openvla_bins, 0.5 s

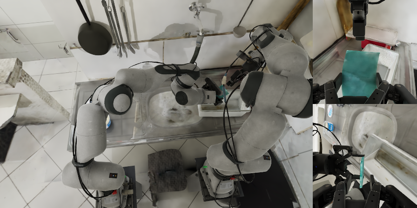R 435 -117 1025, -58 64 51, 66 0 75, 45. L 380 -59 1073, 75 -9 66, 47 77 -43, 74. Camera 1135, -2 -47 -88

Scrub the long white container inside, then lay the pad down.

117 141 139 128 128 128 126 129 128 128 128 128 128 96
